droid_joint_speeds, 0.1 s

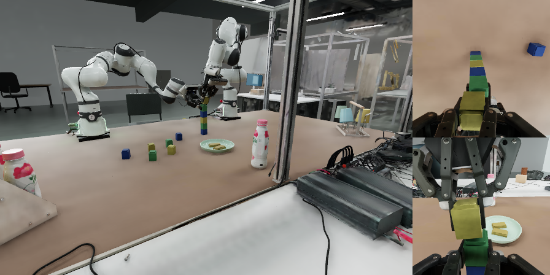R joints -41 -65 113 -111 -27 144 116, 297 81 173, 96 1 -29, 1 -100 0, 32. L joints -32 9 -17 -118 -15 117 -41, 305 90 218, -31 -8 -95, 3 -100 8, 32. Camera 1441 -610 386, -81 51 -29, 53 85 0

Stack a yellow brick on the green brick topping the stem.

[0.00, 0.00, 0.00, 0.00, 0.00, 0.00, 0.00, 1.00, 0.01, -0.01, 0.00, -0.01, 0.00, 0.01, 0.01, 1.00]
